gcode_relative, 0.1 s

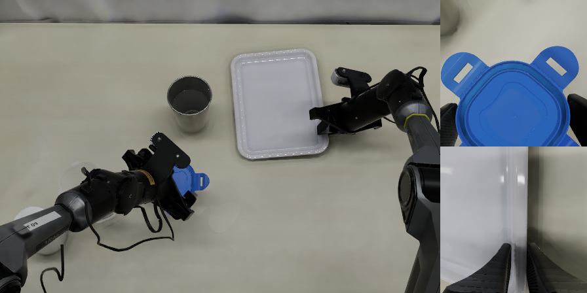R 453 -229 27, 6 42 -91, 7 -91 -41, 12. L 306 79 85, 37 -32 -87, -68 -73 -3, 87. Camera 16 -19 994, 37 1 -93, 3 -100 0

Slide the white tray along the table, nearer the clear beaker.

T1 G91 G1 X-11.6 Y2.8 Z0.2 A-0.1 B0.0 C-0.4 S0.0
T2 G91 G1 X-7.7 Y-3.4 Z9.5 A-2.5 B-1.6 C0.3 S60.5
